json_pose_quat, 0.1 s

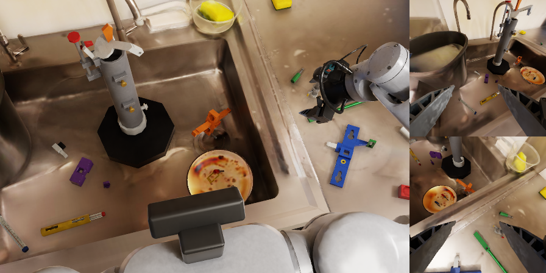R 385 -322 265, 41 36 -84, 82 -55 16, 82. L 244 414 332, 74 -27 -61, -34 -94 1, 83. Camera -71 19 1115, 43 -9 -90, -21 -98 0
{"right": {"position": [0.385, -0.322, 0.265], "rotation": [0.061, -0.836, -0.470, -0.277], "gripper": 0.082}, "left": {"position": [0.244, 0.414, 0.332], "rotation": [0.080, 0.885, -0.154, 0.433], "gripper": 0.083}}

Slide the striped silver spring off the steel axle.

{"right": {"position": [0.389, -0.304, 0.232], "rotation": [0.024, -0.788, -0.593, -0.166]}}
